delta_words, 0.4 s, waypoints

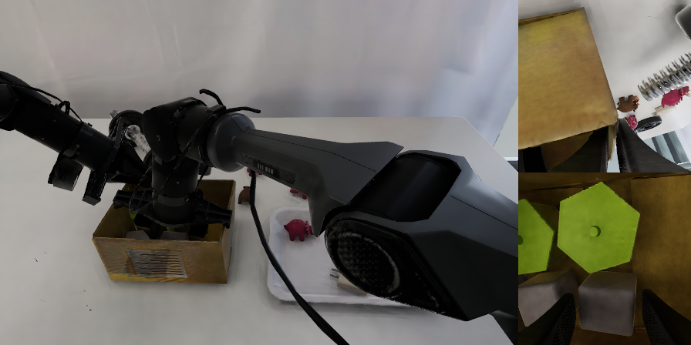R -137 403 372, -19 97 15, 98 20 -6, 50. L -199 362 467, 66 73 17, 6 -27 96, 6. Camera 457, -1 60 80, 100 1 0

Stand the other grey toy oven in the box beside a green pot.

R right 4 up 64 away 1 tipaway 3 tipleft 3 close 1 L down 1 near 1 tipaway 1 close 5
